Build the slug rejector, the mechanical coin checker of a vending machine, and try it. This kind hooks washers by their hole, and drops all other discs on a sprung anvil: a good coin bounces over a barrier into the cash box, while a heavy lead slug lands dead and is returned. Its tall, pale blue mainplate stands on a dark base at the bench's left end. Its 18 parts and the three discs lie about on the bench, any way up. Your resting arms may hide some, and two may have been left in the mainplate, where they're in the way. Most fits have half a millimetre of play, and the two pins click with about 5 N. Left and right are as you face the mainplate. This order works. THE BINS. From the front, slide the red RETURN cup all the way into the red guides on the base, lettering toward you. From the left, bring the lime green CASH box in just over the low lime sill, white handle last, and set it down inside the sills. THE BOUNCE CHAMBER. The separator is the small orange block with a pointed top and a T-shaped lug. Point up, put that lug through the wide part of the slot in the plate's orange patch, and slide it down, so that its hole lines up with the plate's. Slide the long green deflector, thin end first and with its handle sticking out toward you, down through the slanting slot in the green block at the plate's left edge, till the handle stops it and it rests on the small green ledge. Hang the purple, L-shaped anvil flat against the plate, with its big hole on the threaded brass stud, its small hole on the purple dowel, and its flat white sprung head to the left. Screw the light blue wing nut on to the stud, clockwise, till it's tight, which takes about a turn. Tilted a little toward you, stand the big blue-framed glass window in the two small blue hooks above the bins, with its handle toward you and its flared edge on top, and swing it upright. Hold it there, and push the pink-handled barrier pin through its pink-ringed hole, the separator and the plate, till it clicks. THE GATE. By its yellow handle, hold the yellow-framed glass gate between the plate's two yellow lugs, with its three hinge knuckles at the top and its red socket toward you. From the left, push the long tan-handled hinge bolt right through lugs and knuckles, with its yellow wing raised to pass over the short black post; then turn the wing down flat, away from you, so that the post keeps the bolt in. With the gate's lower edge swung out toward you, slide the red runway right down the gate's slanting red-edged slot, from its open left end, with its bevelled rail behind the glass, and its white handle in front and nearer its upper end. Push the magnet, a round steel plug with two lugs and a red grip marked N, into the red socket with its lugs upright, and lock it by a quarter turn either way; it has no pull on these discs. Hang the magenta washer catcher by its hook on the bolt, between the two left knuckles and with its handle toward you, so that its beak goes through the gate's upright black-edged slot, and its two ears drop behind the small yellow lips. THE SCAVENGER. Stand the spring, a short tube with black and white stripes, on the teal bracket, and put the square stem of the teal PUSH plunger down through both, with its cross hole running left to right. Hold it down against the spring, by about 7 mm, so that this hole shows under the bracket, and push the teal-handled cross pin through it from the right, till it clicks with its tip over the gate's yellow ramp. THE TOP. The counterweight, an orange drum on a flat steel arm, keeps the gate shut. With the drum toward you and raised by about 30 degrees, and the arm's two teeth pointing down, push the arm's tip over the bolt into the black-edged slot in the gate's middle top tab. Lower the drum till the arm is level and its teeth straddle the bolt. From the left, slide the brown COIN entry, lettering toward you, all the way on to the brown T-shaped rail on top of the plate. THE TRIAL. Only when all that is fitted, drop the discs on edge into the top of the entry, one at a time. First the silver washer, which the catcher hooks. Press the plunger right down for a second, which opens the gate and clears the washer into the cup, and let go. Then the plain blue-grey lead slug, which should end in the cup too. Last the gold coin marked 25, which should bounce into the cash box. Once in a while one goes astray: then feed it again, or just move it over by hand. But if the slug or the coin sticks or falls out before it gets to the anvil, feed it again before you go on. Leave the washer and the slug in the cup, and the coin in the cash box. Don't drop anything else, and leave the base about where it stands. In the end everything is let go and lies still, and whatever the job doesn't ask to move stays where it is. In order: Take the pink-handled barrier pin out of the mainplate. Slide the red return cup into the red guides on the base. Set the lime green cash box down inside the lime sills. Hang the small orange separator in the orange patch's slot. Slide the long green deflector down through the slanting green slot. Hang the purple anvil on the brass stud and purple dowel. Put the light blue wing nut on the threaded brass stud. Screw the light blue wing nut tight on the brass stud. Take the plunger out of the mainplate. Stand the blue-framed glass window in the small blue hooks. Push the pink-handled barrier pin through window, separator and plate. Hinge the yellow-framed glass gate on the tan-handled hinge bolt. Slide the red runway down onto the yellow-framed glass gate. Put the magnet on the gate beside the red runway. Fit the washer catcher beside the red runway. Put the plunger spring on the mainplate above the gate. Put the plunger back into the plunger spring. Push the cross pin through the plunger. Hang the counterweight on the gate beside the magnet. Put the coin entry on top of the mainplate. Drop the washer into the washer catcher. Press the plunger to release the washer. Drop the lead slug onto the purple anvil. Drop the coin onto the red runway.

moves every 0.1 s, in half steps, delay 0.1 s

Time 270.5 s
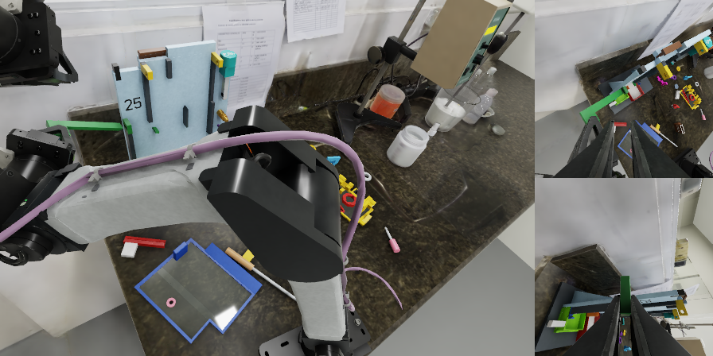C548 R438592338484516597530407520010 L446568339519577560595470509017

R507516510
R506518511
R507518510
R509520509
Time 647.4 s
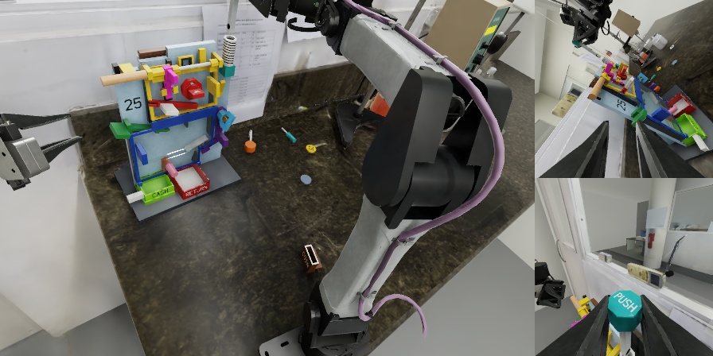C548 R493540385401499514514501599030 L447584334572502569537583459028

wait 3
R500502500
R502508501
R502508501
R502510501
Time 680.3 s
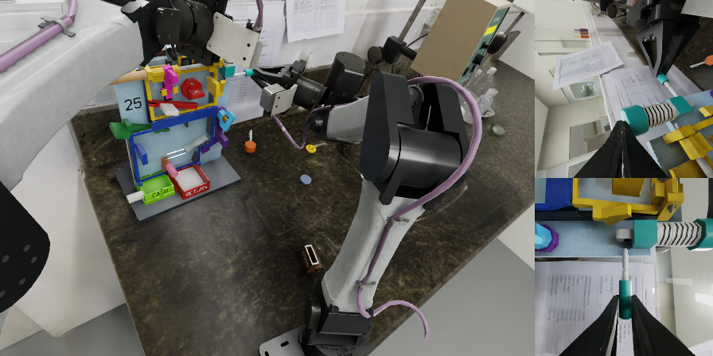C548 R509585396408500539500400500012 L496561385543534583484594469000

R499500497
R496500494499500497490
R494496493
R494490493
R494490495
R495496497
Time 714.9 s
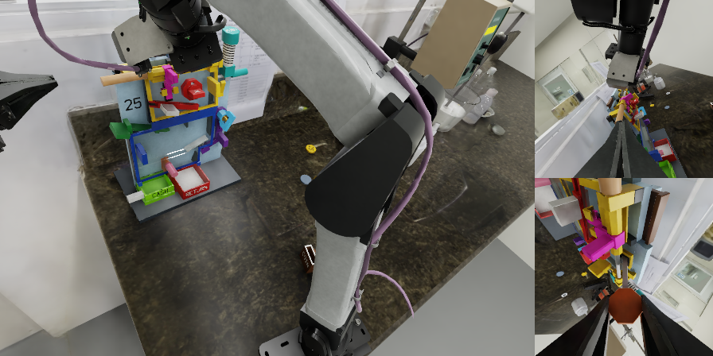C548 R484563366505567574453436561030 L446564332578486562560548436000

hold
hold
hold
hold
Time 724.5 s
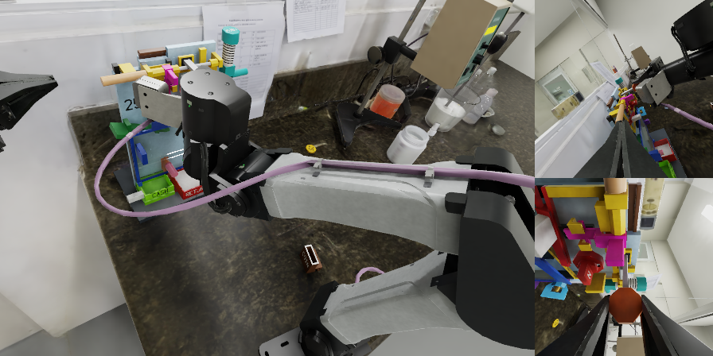C548 R488572361484503599498400503032 L446564332578486562560548436000

R495490502505500504520
R496476503507500512500
R499472488508502515500
R503472475508502515500
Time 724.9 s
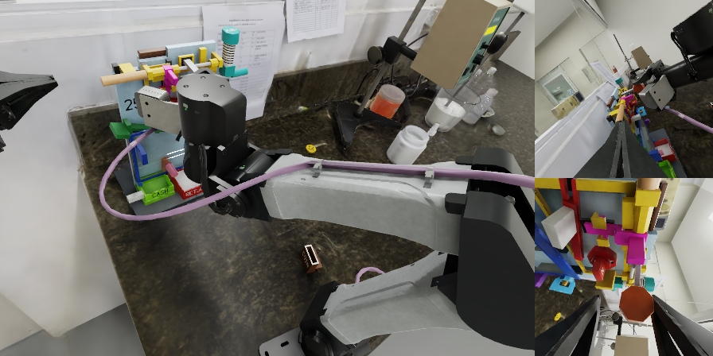C548 R489575361485508599491401506052 L446564332578486562560548436000

R507478466507502514500
R508482464506502516500
R516492470502504519500
R521494474500504524500
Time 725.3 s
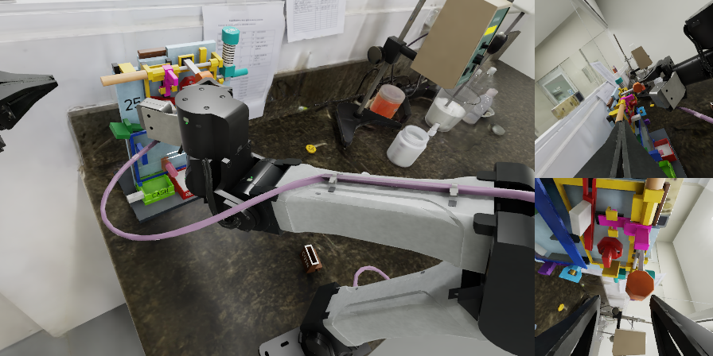C548 R492578354487511599486401509052 L446564332578486562560548436000

R538490485496508531500
R547490489494510537500
R558498494490514540500
R563508498488516541500
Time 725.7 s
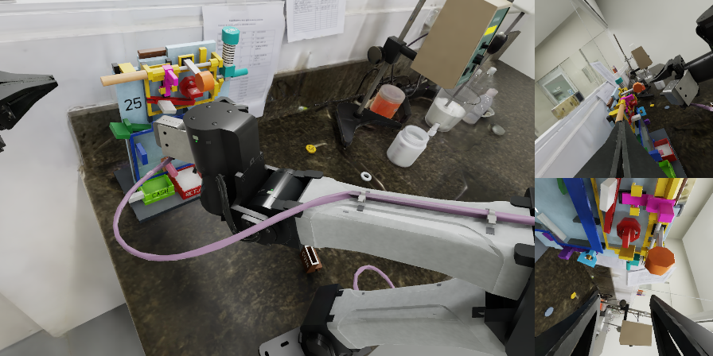C548 R501581350492518598490402517052 L446564332578486562560548436000

R542502504492514536500
R540506503491514538500
R543510502488514539500
R536502504493512539500
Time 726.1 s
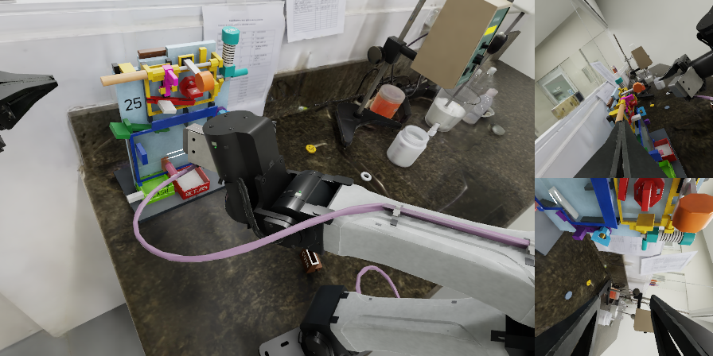C548 R513587349501528596497404528052 L446564332578486562560548436000

R537504502490512540500
R538512500488512541500
R530508503490512540500
R530510501489514541500
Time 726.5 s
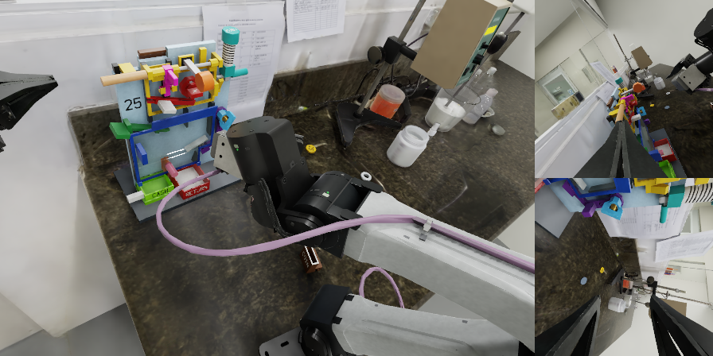C548 R525592346509538592508408538052 L446564332578486562560548436000

R532516502486516544500
R524510505489514541500
R525510503487516542500
R525514503485516546500
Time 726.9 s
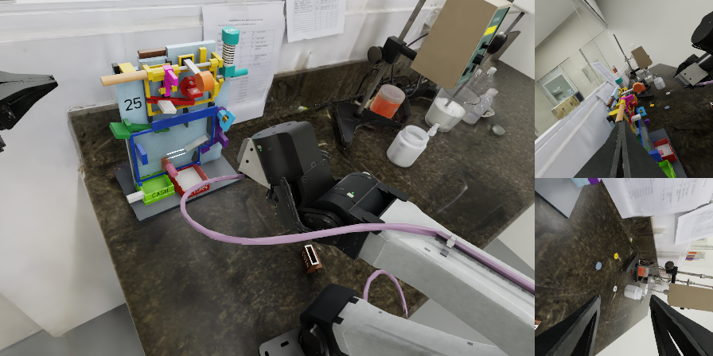C548 R536598343516551584521415548052 L446564332578486562560548436000

R513502510492512540500
R510500511493514543500
R509504513492516545500
R521508512489522548500
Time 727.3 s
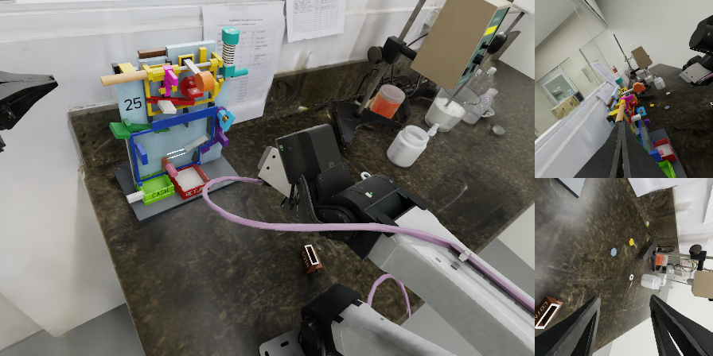C548 R544604340521562575533423555052 L446564332578486562560548436000

R521510512489524548500
R511508514490524546500
R506506516492524545500
R501506521493524543500
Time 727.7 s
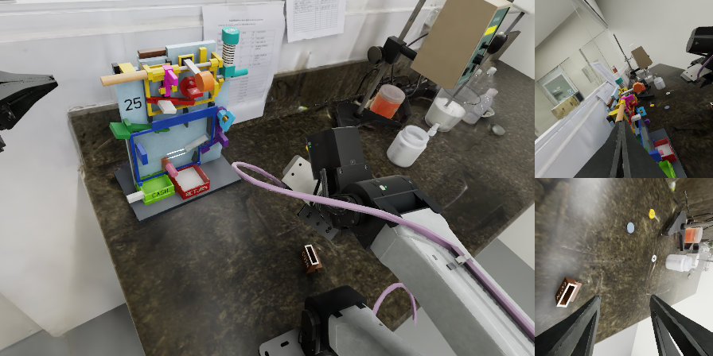C548 R554612334525577558553439559052 L446564332578486562560548436000

R501508522493526543500
R497508525494528541500
R494510526495528540500
R490512526494530537500
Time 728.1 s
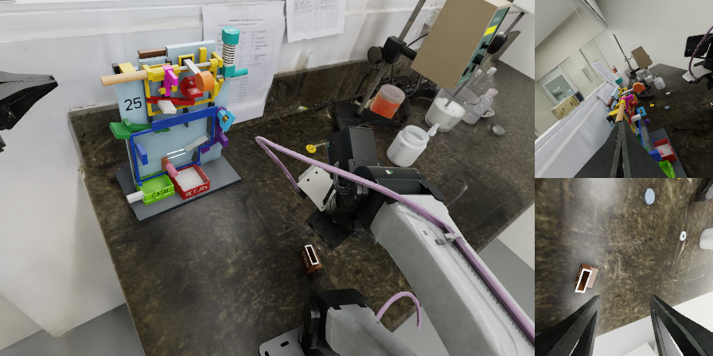C548 R558619329523589539570457557052 L446564332578486562560548436000

R487514527494530537500
R484514530495532535500
R482518529495534535500
R475520530495534533500
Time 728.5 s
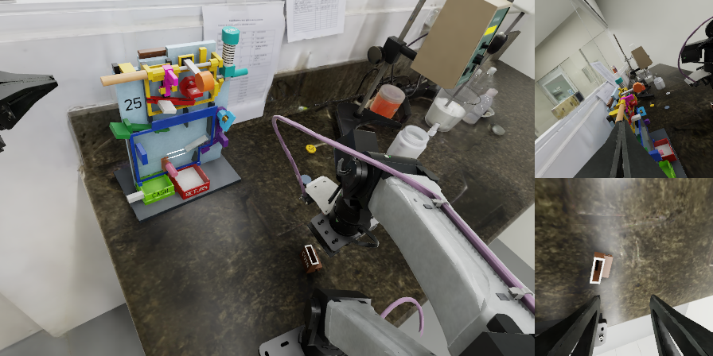C548 R559625323518597517583476550052 L446564332578486562560548436000

R472520531498532532500
R474510541506524525500
R475508544510522522500
R476508546510520520500
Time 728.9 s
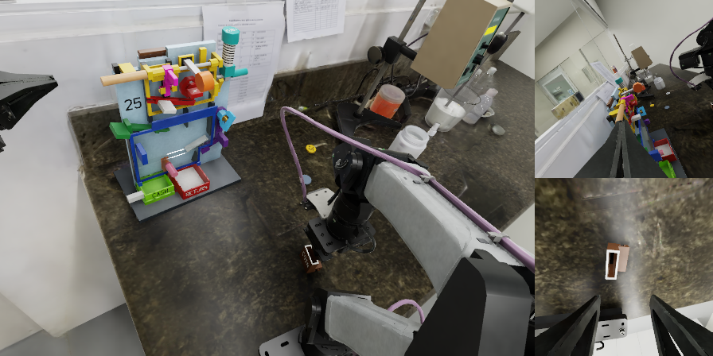C548 R557629319511599504590489541052 L446564332578486562560548436000

R477510544509520519500
R479510545511516519500
R481510546513514515500
R481510546513512515500
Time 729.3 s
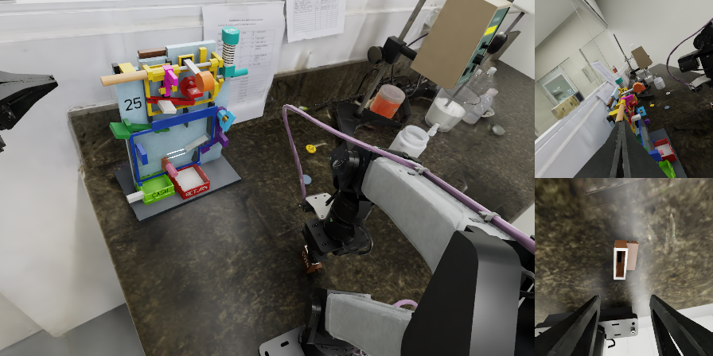C548 R555631318507600498593495535052 L446564332578486562560548436000

R481514544509510513500
R480516542509510513500
R484512543512508512500
R485508546515506511500
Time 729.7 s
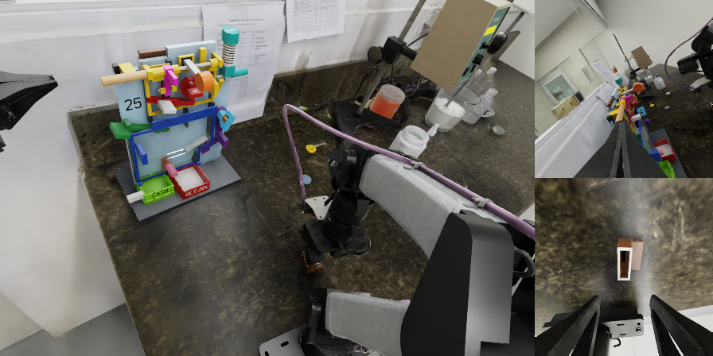C548 R554633316505600493595498532052 L446564332578486562560548436000

R486506549517504510500
R488506550518504508500
R488506550518504508500
R488504550518504508500
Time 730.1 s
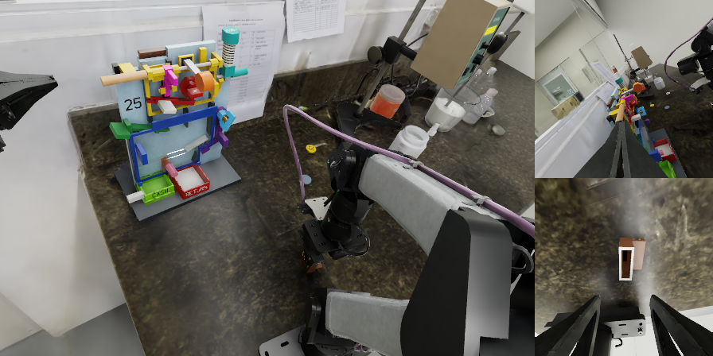C548 R554633316504600493595499532052 L446564332578486562560548436000

R491504549518502508500
R494502546518502504500
R497500539516502503500
R501498531513502501500
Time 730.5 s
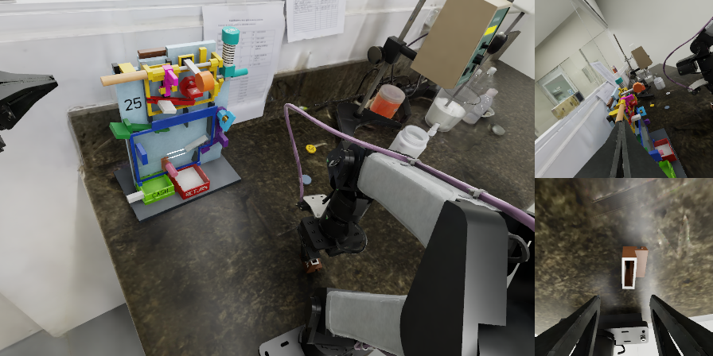C548 R553634320500600496595501531052 L446564332578486562560548436000

R501496522509500500500
R502496514
R501496507
R501496503
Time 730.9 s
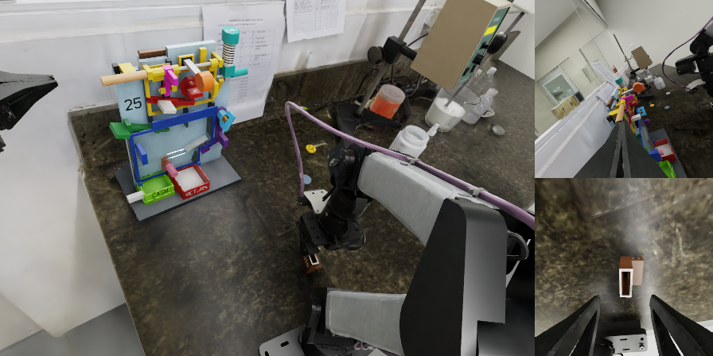C548 R553634322500600500595500530052 L446564332578486562560548436000

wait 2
R502508505503500499500
R502518510
R500528509503502499500
R501536503
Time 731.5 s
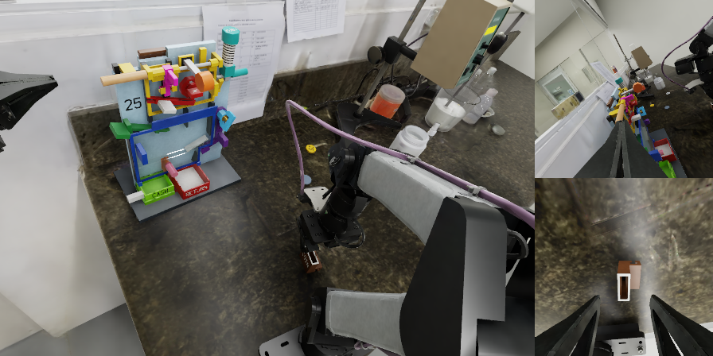C548 R553635325500600502595499530052 L446564332578486562560548436000

R500538496
R501538494
R500528496
R503526495
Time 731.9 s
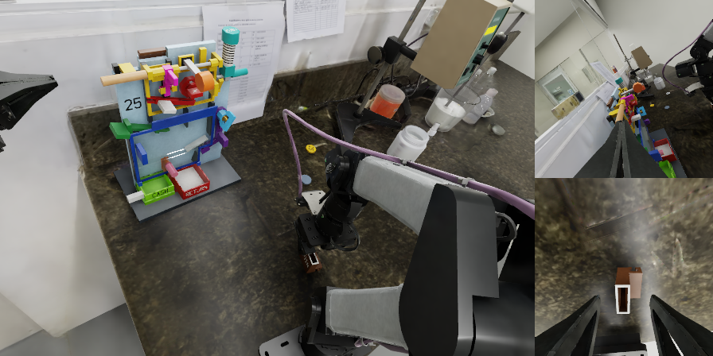C548 R553639325500600502596499529052 L446564332578486562560548436000

R503526495
R501528489
R501528485496500500500
R501526485494500499500
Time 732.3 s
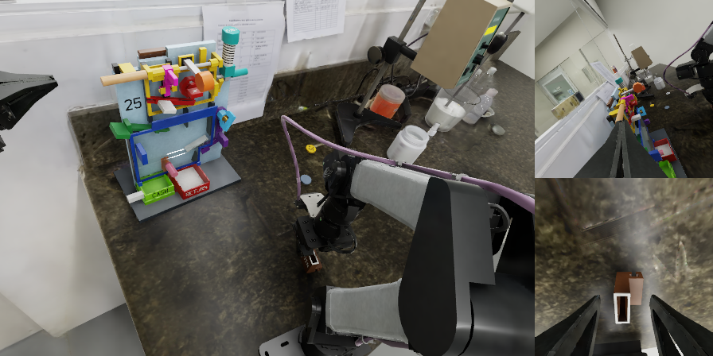C548 R553641325500600503596499529052 L446564332578486562560548436000

R500526482493500501500
R500522482494500499500
R499516484
R500512487
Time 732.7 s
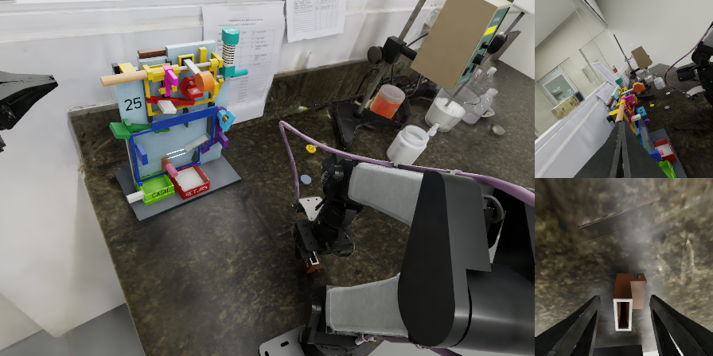C548 R553643324500600502596500529052 L446564332578486562560548436000

R501510487
R502510486
R501510485
R500510487
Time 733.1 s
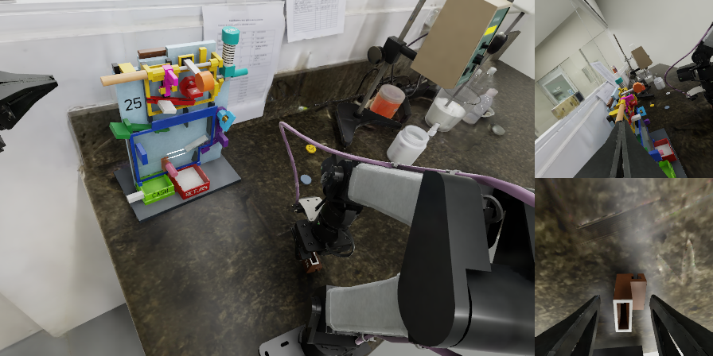C548 R553644324500600501596500529052 L446564332578486562560548436000

R500506491
R502502496
hold
hold
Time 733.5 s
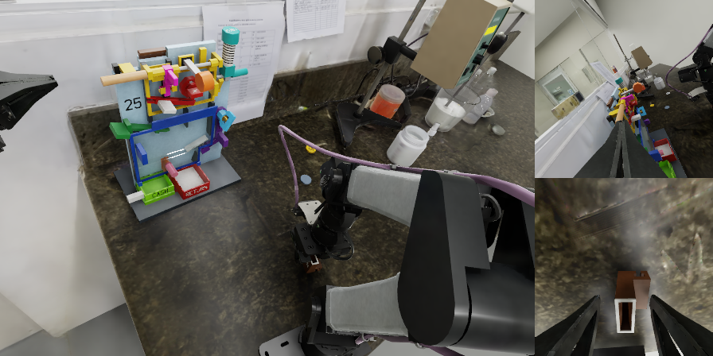C548 R553645323500600500596500529052 L446564332578486562560548436000

R500500500500500500460
R500500500500500500460
R500500500500500500468
R500500500500500500485
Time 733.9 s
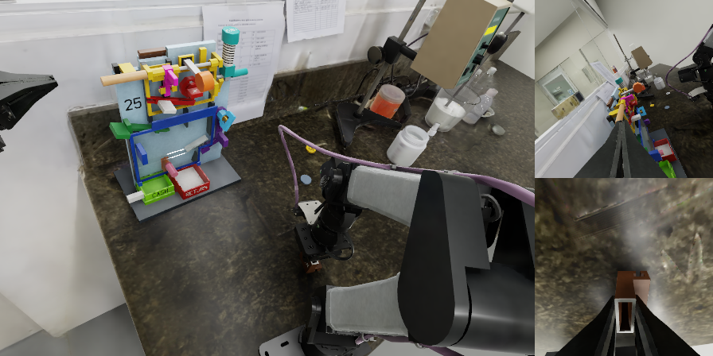C548 R553645323500600500596500529016 L446564332578486562560548436000

R500500500500500500485
R500500500500500500485
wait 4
R499490493497498501490
R500478487493498501490
R502466492496494500490
R506454501498490499490
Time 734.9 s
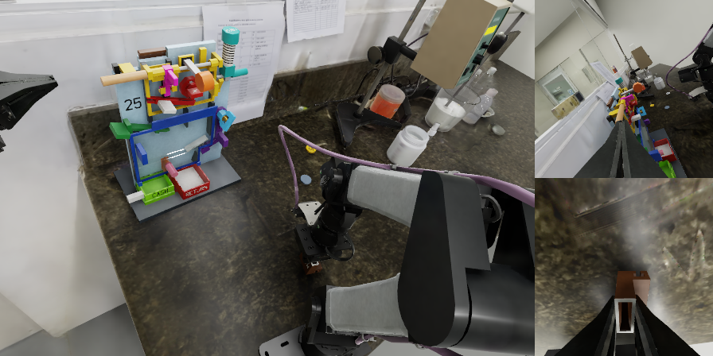C548 R553643321500600497596501529016 L446564332578486562560548436000

R525454527504482500490
R540458541504478500490
R557470553504476500490
R562480556503472499490
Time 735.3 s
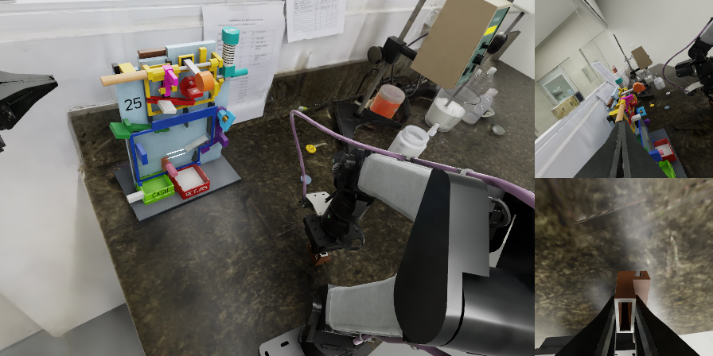C548 R558638327500600500594500533016 L446564332578486562560548436000

R556486550504474497490
R551490551505478498490
R546494548506482496490
R542496546506486496490
